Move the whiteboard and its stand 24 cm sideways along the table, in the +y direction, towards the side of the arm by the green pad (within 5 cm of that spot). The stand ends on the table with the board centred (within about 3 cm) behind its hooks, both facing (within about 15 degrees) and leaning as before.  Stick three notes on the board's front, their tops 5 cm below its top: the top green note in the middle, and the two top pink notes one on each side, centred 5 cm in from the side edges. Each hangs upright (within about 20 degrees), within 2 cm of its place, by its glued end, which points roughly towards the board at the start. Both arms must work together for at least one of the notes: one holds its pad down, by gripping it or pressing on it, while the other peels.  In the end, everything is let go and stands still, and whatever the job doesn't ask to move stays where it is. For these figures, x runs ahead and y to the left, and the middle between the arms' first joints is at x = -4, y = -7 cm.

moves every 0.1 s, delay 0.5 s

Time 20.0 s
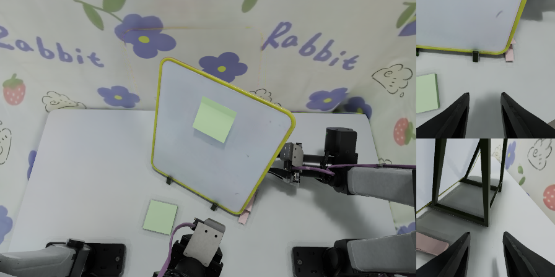C568 R537665301406528519517490598037 L502655252528578555592496460036

L491500504504499504500
L494499504503499502500
L497499504
L499499502
hold
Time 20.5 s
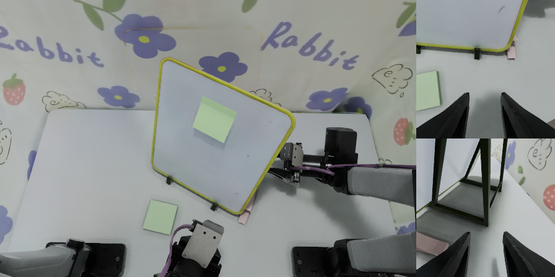C568 R537665301406528519517490598037 L501655252526579556592498460036

hold
hold
hold
R496501501500502500500
R492502502500504500500
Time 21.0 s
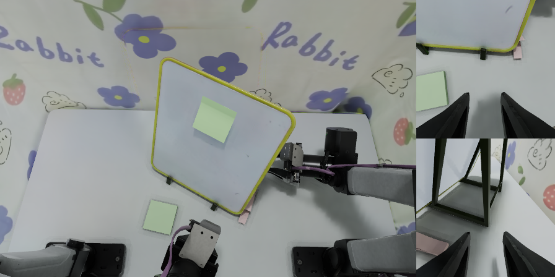C568 R537665301406528519517490598037 L499655253523578558592502461036

R488504501500507500500
R486506502499509500500
R485505506499511500500
R485505510499513500500
R484505512500515501500
R484505513500516501500
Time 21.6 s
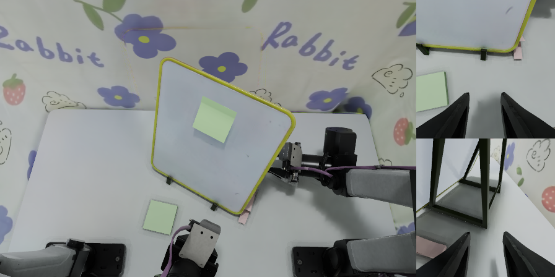C568 R535665300406528521518489598037 L499655253523578558592502461036

R485503515501518501500
R486499518502518501500
R488498518502519501500
R489499518501519501500
R495500514501515501500
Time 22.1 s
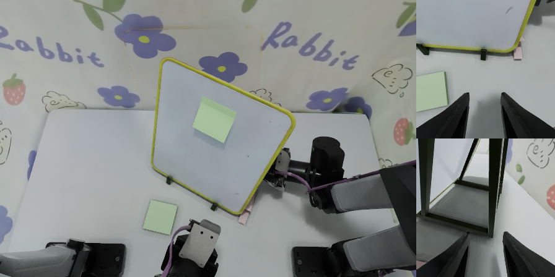C568 R528668300409529528526490596037 L499655253523578558592502461036

R501501511500511501500
R505500509500508501463
R504500506500506501463
R503501503500504501485
R503502502499503501492
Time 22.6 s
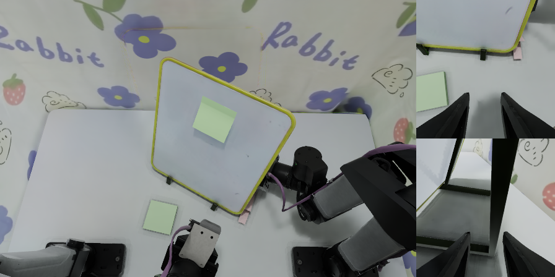C568 R520669303414529542541489591037 L499655253523578558592501461036

R496500503499503501492
R491499505499502500492
R480498509
R470498512
R461499515499499500492
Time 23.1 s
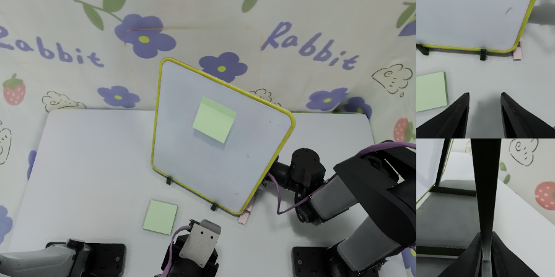C568 R521669305416528547545488588009 L499655253523578558592501461036

R459499516499498501492
R458499516
R458498516499498501492
R457499515
R456499515499498500492
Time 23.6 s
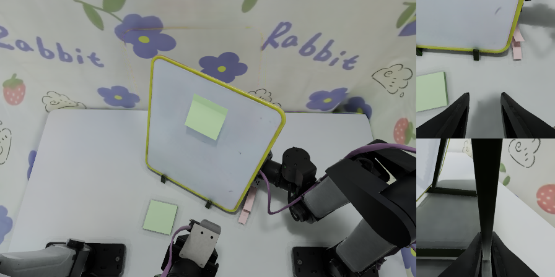C568 R515669307417529548547488587009 L499655253523578558592501461036

R456499515499498500492
R456499514499497500492
R456499512499497500492
R456499510499497500492
R456499505499496500492
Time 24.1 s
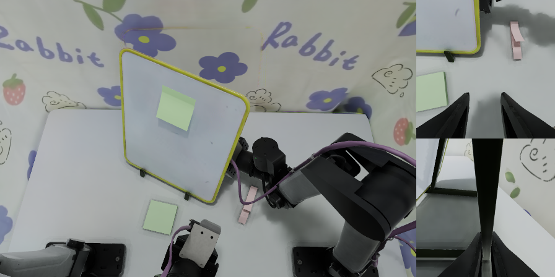C568 R499669313416529546545488589009 L499655253523578558592501461036

R456499501499496500492
R457499495499495500492
R457500490499495500492
R459500488499495500492
R461501487499495500492
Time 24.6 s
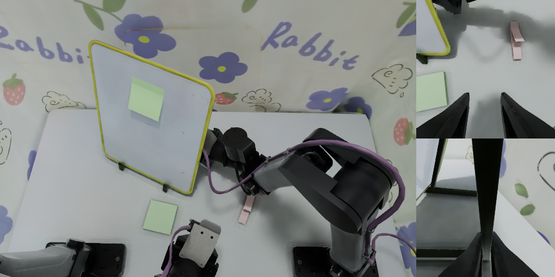C568 R481669319415529544542488590009 L499655253523578558592501461036

R466503488499496500492
R469504488499496500492
R478505490499497500492
R485504492499497499492
R490505492499497499492
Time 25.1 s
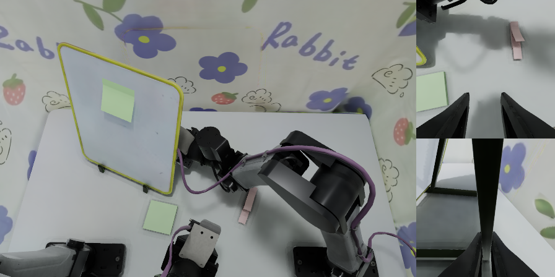C568 R467669318414529541539488591009 L499655253523578558592501461036

R491504493499497499492
R491504493499497499528
R491504493499497499528
R493504493499497499521
R498503498
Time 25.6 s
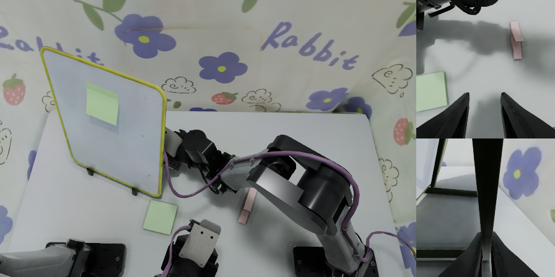C568 R462669317413528541539488591009 L499655253523578558592501461036

R511502498
R521502494
R530501489
R532496487
R524484490502498502500
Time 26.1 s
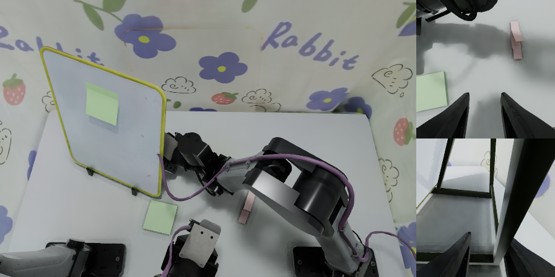C568 R459670314413529539537488592036 L499655253523578558592501461036

R517472495505499505500
R513468499506499507500
R513470501506500506500
R512473502506501505500
R511475501506501505500
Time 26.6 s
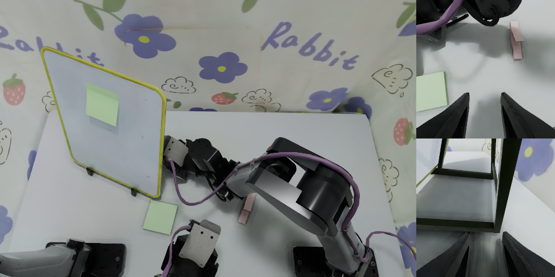C568 R467677310414536537536491593036 L499655253523578558592501461036

R511475500506500505500
R511476501505500505500
R510476502505500505500
R507476503506501505500
R505477504506501504500
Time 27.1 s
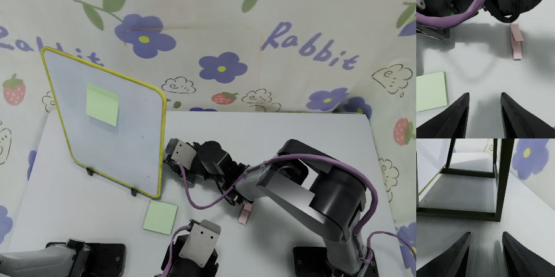C568 R472674307413535536535491593036 L499655253523578558592501461036

R504478504506501504500
R503479504505501504500
R504480504505501504500
R503480504505500504500
R503481504505501503500
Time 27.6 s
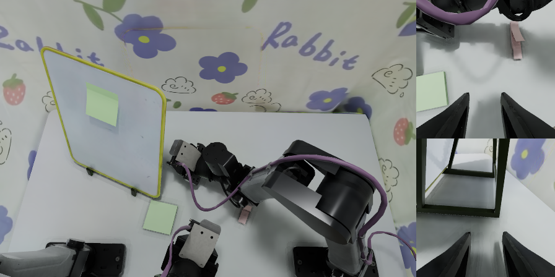C568 R474673306413534536535492593036 L499655253523578558592501461036

R502487504504500502500
R501496501
R501502500
R501505499
R501504499
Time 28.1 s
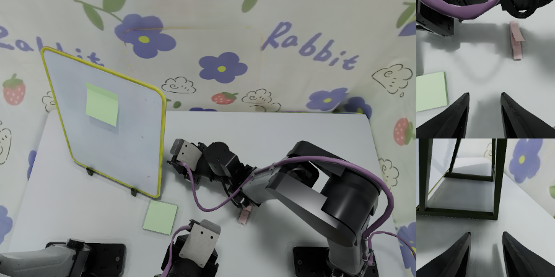C568 R475669307412530537536490593036 L499655253523578558592501461036

R500504499
R500503499
R500503499
R500503499
R500503499
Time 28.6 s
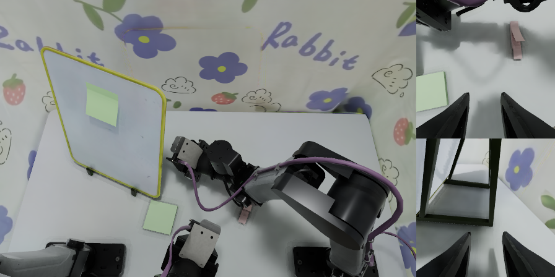C568 R475667308412529538536488593036 L499655253523578558592501461036

R500503500
R500503500
R507507504491500500500
R514511508483500501500
R520513510477500502500
R522512509473500502500
R520508502472501502500
R519503498471501502500
R517496496472504502500
R518493496472506501500
R518494494474507498500 L512503509
R518497492475508496500 L524506517
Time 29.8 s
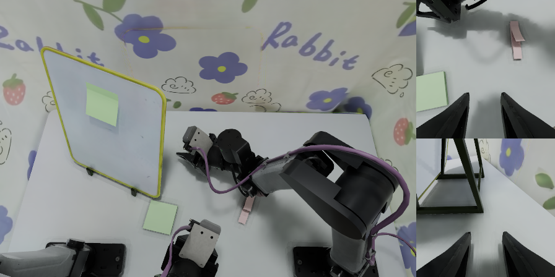C568 R483673313413537533539510592036 L499655253523578558592501461036

R515499492479507496500 L530507519500500501500
R515500492480508495496 L538508520
R516499493480509494500 L543506519
R515497494483509494500 L540505518
R515495496484510493500 L541506520
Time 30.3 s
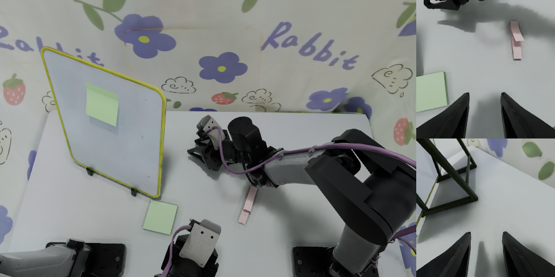C568 R491671313415546528546536581036 L500656254522578558592502462036

R515494497484511492500 L542508521
R514494499486511492500 L540507520
R516494499486511492500 L540511520
R518494499485512491500 L541515519500503498500
R517495499486511491500 L538515517500502498500
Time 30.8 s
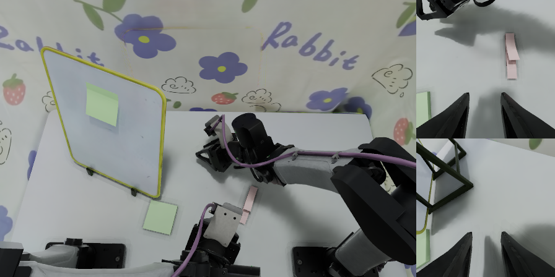C568 R496672309421557523555548568033 L512660263520579558593504463036

R518493497485512490500 L527511512
R521492495483513489500 L517504506
R524492493480514487500 L512500503
R525491492479515487500 L510499503
R526492490477515487500 L510499503
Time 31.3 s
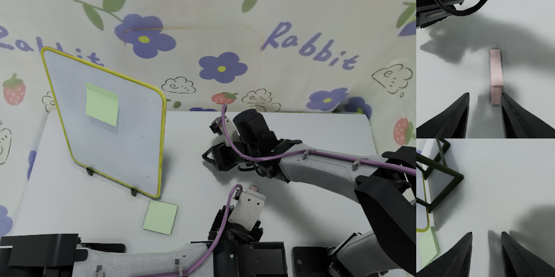C568 R501671308429567521566553554033 L523664270521579558592504462036

R527493486477515487500 L509500503
R527494484476515488500 L508500503
R527494483476515488500 L504502502
R527494481476515488500 L501502501
R526495479476515489500
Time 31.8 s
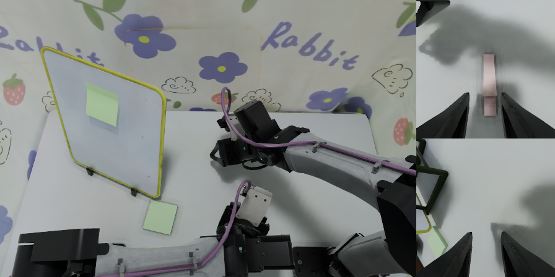C568 R508669307441580513579553530033 L527666271522579557592503461036

R527499475475516489500
R527501471475516489500
R528504467476516489500
R526505466478515490500
R523505469482513491500
